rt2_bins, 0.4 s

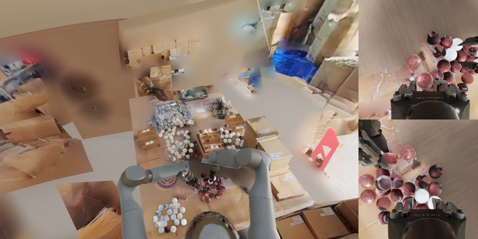R 525 -190 60, 0 0 -100, 94 -35 0, 42. L 483 -79 58, 0 -40 -92, -20 -90 39, 36. Camera -51 68 1310, 70 -4 -71, -8 -100 -2

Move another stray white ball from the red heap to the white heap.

0 129 128 127 128 128 129 150 128 128 127 128 128 128 191
